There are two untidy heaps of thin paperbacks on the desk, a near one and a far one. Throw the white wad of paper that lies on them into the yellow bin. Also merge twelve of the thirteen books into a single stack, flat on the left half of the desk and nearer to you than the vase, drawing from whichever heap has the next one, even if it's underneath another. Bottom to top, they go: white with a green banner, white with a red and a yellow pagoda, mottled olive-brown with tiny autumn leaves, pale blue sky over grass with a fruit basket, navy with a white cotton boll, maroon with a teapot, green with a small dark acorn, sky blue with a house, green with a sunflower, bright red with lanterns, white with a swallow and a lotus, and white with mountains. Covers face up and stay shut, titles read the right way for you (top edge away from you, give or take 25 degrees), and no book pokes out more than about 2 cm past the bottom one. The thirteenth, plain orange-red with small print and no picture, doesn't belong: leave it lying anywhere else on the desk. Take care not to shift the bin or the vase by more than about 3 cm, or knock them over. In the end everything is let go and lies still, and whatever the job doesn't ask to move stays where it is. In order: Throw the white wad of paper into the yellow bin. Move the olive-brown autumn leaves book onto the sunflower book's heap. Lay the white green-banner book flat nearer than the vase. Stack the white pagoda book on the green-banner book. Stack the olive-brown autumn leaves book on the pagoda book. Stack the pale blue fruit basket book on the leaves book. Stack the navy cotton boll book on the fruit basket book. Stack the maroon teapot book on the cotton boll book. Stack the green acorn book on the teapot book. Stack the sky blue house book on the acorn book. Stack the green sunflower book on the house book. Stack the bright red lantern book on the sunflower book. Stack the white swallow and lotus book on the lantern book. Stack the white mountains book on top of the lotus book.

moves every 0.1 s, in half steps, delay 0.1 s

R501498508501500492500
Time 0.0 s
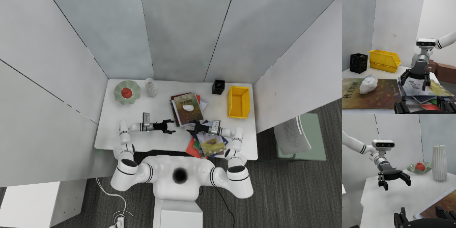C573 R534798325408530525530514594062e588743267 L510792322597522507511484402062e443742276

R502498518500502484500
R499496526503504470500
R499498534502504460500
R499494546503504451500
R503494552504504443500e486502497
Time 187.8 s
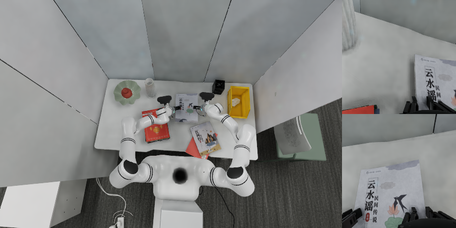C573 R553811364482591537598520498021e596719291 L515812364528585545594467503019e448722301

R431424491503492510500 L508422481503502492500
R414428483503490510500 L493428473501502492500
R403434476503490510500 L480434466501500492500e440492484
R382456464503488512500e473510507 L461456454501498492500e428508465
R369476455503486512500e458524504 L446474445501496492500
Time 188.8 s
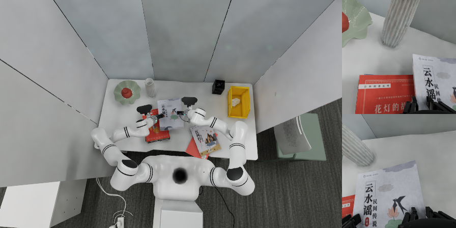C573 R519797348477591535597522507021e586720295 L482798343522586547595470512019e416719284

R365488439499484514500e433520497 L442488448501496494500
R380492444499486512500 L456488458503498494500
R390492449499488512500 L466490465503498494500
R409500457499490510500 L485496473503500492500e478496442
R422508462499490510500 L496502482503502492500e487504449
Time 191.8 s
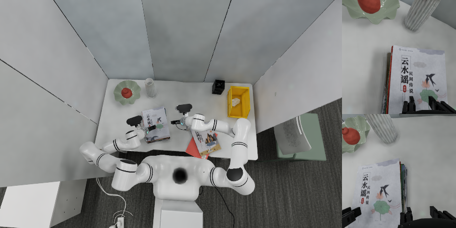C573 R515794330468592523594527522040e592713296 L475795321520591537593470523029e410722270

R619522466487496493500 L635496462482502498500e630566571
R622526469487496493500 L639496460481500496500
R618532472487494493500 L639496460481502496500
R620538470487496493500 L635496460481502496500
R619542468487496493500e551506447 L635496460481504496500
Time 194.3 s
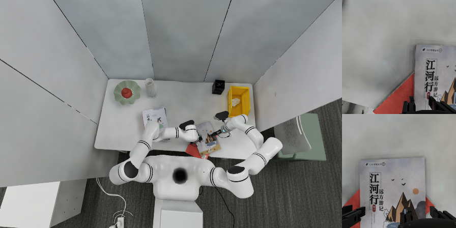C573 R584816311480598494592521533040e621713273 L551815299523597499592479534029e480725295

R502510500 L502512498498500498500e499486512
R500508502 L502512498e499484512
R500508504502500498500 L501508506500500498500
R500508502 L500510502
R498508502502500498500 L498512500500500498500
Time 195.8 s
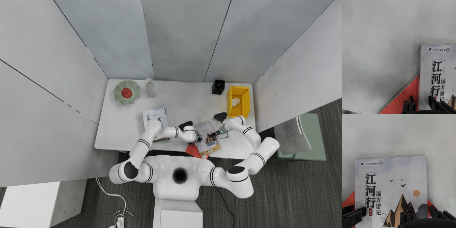C573 R584821311482598494593519532040e620716273 L550821298525597498591477534029e480722298

L498504500
L500506500
L500500500
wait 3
R502502502 L500498500
R504502502 L500498502
R500504502
R498504502
R498504500 Le505480512
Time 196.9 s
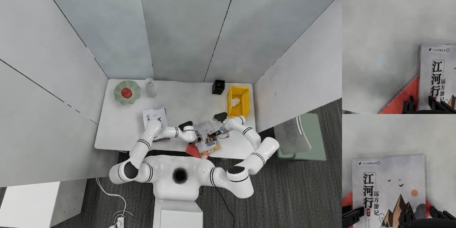C573 R584821311482598494593519532040e620716273 L550821298525597498591477534029e480721298

R498504500 Le507478513
R498504500 L502496504
R498504500 L502498502
R500504500
R500506500
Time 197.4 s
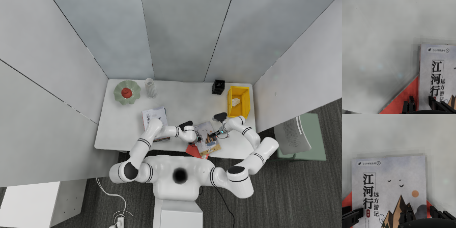C573 R584822311482598494593519532040e619716273 L550821299525597498591477534029e481719299

R500500500
hold
R500498500
hold
R496500498 L504500502
R492500497 L508500503
R487500495 L514500503
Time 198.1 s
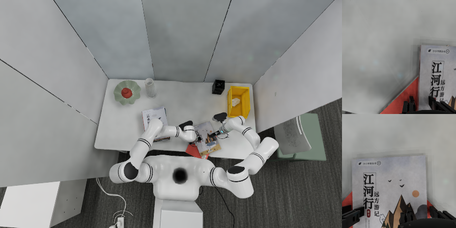C573 R584822311482598494593519532039e619716273 L550821299525597499591477534029e481719299

R485500495 L516500500
R483498494 L518498500500500496500
R481498494 L520496502501500494500e509484505
R473496491504498504500 L526492503503500492500e509482507
R467494489509498507500 L535488506503502490500
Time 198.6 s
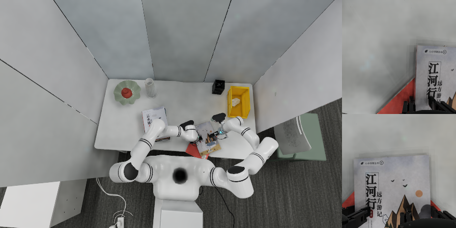C573 R582822311484599495593517532040e619717273 L552821300525597499591477534029e483717299

R462492486517500512500 L539488508503502488500
R458492484524500516500 L543486510503500488500
R462490482524500518500 L541484510503500488500
R462486482520500520500 L539480508503500486500
R462476484506500523507 L539470508502498484500e493478515
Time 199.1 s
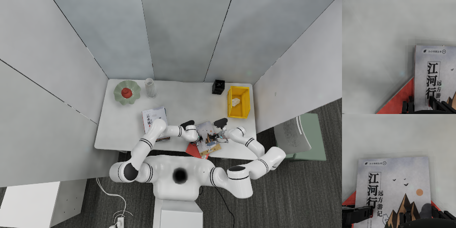C573 R582821310481597515592513536043e626716261 L553821300525597499591477533032e484716299

R461468488496500524500 L535462510504498483500e490472521
R461460492494502525500e507488491 L536452518506500483500
R461458490492502523500e507490489 L534448517506502483500
R462474484492502517500 L534462517505502485500
R460488484495500513500 L534476515503500488500
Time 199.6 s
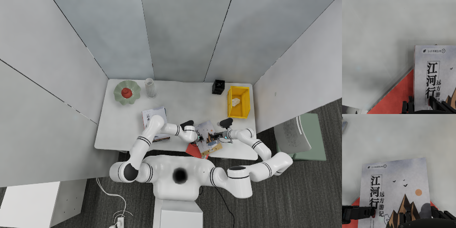C573 R582814311470594516590522536043e629713255 L553815299529596500590473533032e482711303

R460492484495500511500 L535482512503498488500
R460492484495500511500 L535482510503500488500
R460492484495498511500 L533482511503502490500
R458492484495498511500 L533482511503500490500
R458492484495500511500 L533482511501500490500
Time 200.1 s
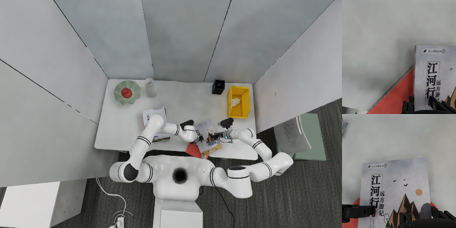C573 R583814311470594516591523536043e629712255 L553814300529596500590472533032e481711303

R458492484495500511500 L533484511503500490500
R458492486497498510500 L533484511501498488500
R458492484497498510500 L533482509503502488507
R458492484497498510500 L533482509503500490500
R458492486497498510500 L535484508503500490500
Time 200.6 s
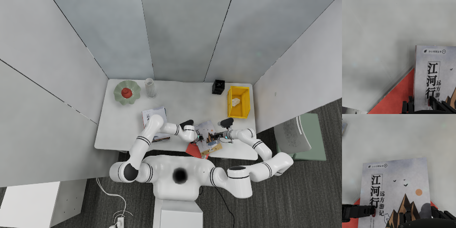C573 R583814311470594516591523535043e629712255 L553814300529596500590472533032e481711303

R458492486495498511500 L533484511503500490500
R458492486495498511500 L533484511501500490500
R458492486495498511500 L533484511501500490500
R458492484495498511500 L533482509501500490500
R456492484495498511500 L533482509503500490500
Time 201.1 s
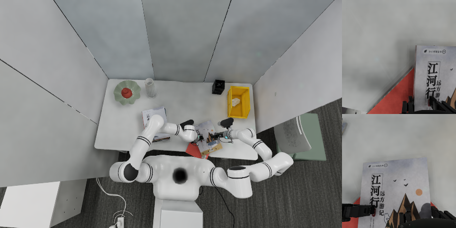C573 R583814311470594516591523536043e629712255 L553815300529596500590472533032e481711303

R456492484497498510500 L533482509503500490500
R456492486497500510500 L533482509503500488500
R456492484497498510500 L533484509503500488500
R458494484495498511500 L533484511503500490500
R458494484495498511500 L533484511501500490500
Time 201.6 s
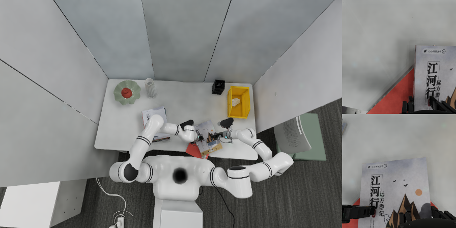C573 R583814311470594516591523535043e629712255 L553814300529596501590472534032e481711303

R458494484495498511500 L533484511501500490500
R458494484495498511500 L533482509501500490500
R458494484495498511500 L533482507503500490500
R456492484495498511500 L533482507503500490500
R456492484495500513500 L531484509503500490500
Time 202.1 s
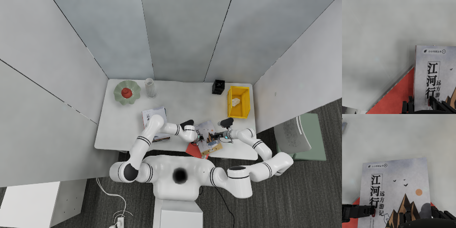C573 R583814311471594516591522536043e629712255 L554814300529596500590472534032e481711303

R456492484495500513500 L531484511503500490500
R456492484495500513500 L531484511503500490500
R456492484495500511500 L531484511503500490500
R456492484495500511500 L531484511503500490500
R456492484497498510500 L531484511501502490500
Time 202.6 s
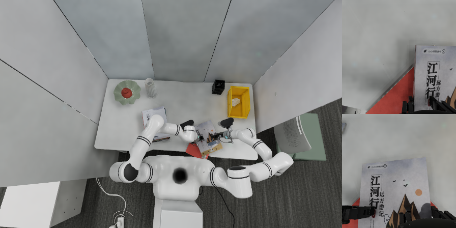C573 R583814311470594516591523535043e629712255 L554814300529596501590472534032e482711303

R456492484497496510500 L531484511501502490500
R456494484497496510500 L531484511501498490500
R458494484495498511500 L533484509501498488500
R458494484495498511500 L533482509503498488500
R458494484495498511500 L533482509503500490500
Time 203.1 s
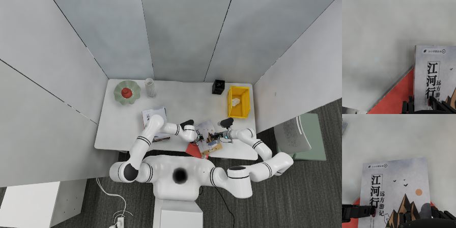C573 R583814311470594516591523536043e629712255 L553815300529596500590472534032e481711303

R458494484495500511500 L533484511503502490500
R458492484495500511500 L533484511501500490500
R456492484495498511500 L533484509501498490500
R456492484497498510500 L533482509501498490500
R456492484497498510500 L533482509503500490500
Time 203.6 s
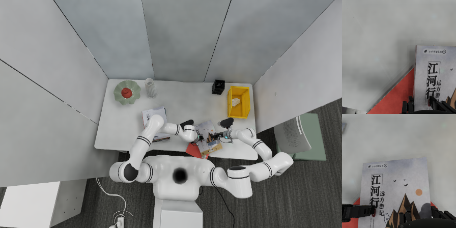C573 R583814311470594516591523535043e629712255 L553815300529596500590472534032e481711303

R456494484497498510500 L533482509503500490500
R458494484495498511500 L533482509503500488500
R458492484495498511500 L533484509503502488500
R458492484495498513500 L531484511501500490500
R456492486495498513500 L531484511501500490500
